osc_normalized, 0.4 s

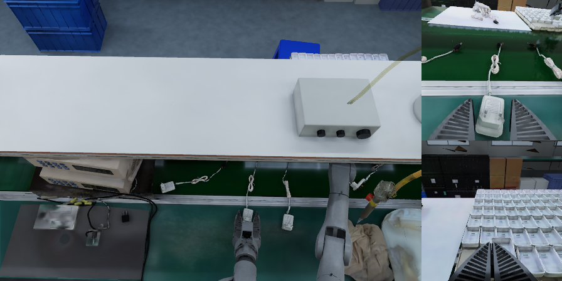R 835 -419 86, 89 1 -45, 1 -100 0, 1. L 369 -93 36, 80 -11 -59, -7 -99 9, 60. Camera 67 43 1278, 46 2 -89, 3 -100 0

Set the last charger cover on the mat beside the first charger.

[-0.274, 0.254, 0.030, -0.003, 0.003, 0.021, 1.00, 0.030, 0.021, 0.186, 0.087, -0.104, -0.084, -0.04]
